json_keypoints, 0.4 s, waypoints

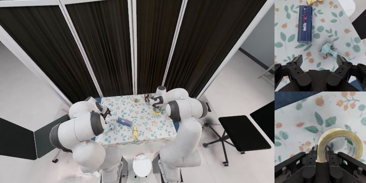R 540 -228 75, 0 -2 -100, -96 29 -1, 17. L 375 314 123, -14 -35 -93, -93 37 -1, 85. Camera -95 15 1133, 64 -1 -77, -3 -100 -2
{"right": {"points": [539.6, -226.3, 194.9, 557.9, -233.6, 75.1, 522.0, -222.8, 74.8]}, "left": {"points": [391.3, 356.3, 234.5, 326.6, 333.8, 123.0, 423.6, 294.8, 123.5]}}

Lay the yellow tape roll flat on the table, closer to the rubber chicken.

{"right": {"points": [385.5, -194.7, 209.1, 395.4, -198.0, 89.2, 375.9, -192.0, 89.1]}, "left": {"points": [391.4, 356.3, 234.5, 326.5, 334.0, 123.1, 423.7, 294.9, 123.5]}}
